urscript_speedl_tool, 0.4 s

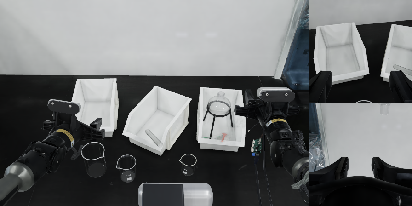R 283 559 668, -4 6 100, -100 1 -4, 38. L -196 619 631, 20 37 91, 98 1 -22, 60. Camera 843, 0 66 75, 100 0 0

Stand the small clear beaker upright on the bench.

halt
